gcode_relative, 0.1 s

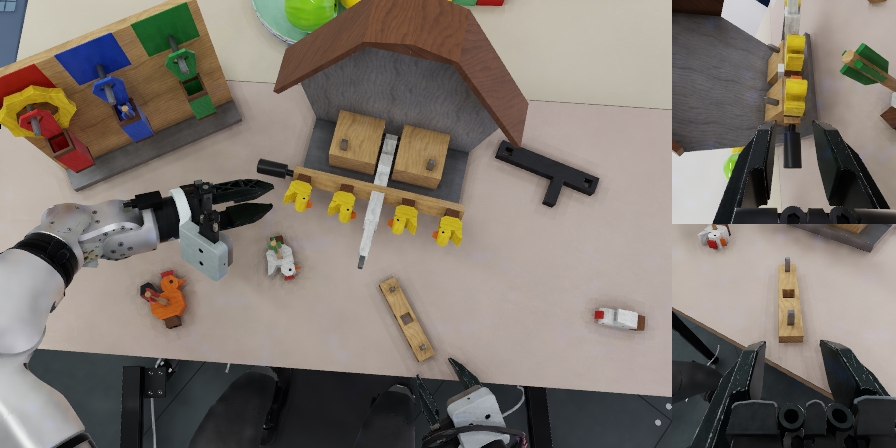R 157 -171 27, 77 45 -45, 50 -86 0, 41. L 343 52 96, 37 -87 -32, -52 9 -85, 28. Camera 141 -49 820, 24 2 -97, 7 -100 0

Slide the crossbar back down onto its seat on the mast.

T1 G91 G1 X1.0 Y0.3 Z-0.4 A0.0 B0.0 C0.0 S41.8
T2 G91 G1 X0.0 Y0.0 Z0.0 A0.0 B0.0 C0.0 S28.4
